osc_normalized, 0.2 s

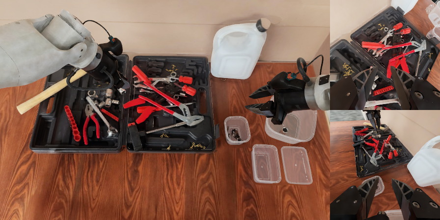R 501 -246 146, 21 66 -73, 96 -27 4, 32. L 542 132 112, 17 -39 -90, -68 -71 18, 31. Camera 109 -48 788, 47 6 -88, 12 -99 0

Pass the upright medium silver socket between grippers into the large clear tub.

[0.000, 0.000, 0.000, 0.000, 0.000, 0.000, 0.17, 0.059, 0.087, -0.130, 0.210, -0.088, -0.089, 0.22]
